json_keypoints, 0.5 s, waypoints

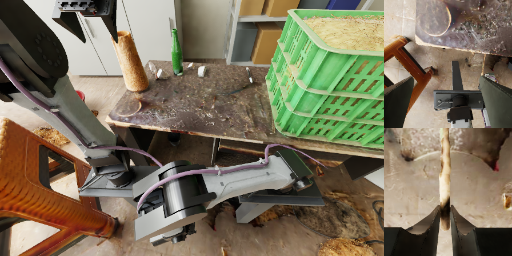R -66 41 152, 38 -9 -92, -7 -100 7, 13. L 267 279 771, 46 2 -89, 2 -100 -1, 87. Camera -176 4 917, 65 5 -76, 5 -100 -2
{"right": {"points": [-112.3, 51.5, 262.3, -65.4, 57.5, 150.8, -67.6, 24.8, 152.9]}, "left": {"points": [211.7, 276.1, 876.8, 268.3, 225.1, 769.7, 266.7, 332.0, 771.3]}}

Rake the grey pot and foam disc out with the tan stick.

{"right": {"points": [2.4, 31.5, 289.9, 54.9, 36.6, 181.7, 53.7, 16.6, 182.0]}, "left": {"points": [211.7, 276.1, 876.8, 268.4, 225.0, 769.9, 266.7, 332.0, 771.5]}}
